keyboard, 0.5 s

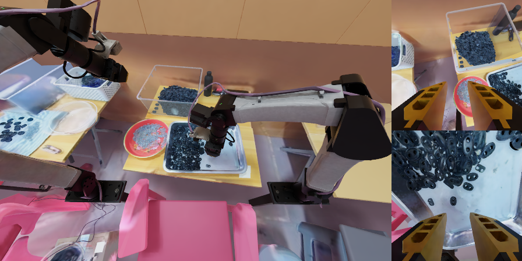R 79 499 248, -1 100 1, 33 -1 94, 40. L -290 286 441, 17 81 57, 96 0 -29, 35. Camera 558, 0 83 56, 100 0 0

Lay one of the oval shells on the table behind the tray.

R> a1 x1 L> x1
